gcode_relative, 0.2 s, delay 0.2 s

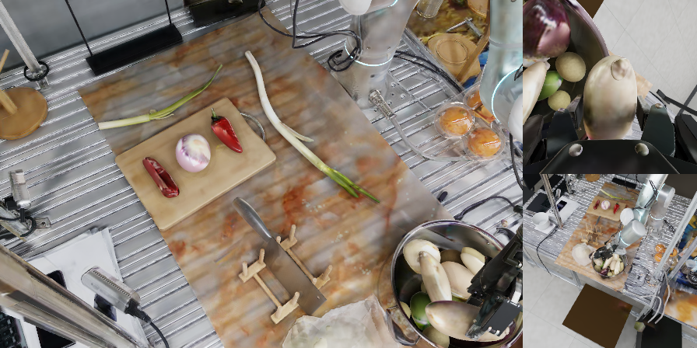R 227 622 195, 51 30 -81, 61 54 58, 58. Camera 623 546 990, -24 -39 -89, -88 48 2

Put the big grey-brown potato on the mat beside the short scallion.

G91 G1 X-0.2 Y0.8 Z3.6 A0.0 B0.0 C0.0 S18.5
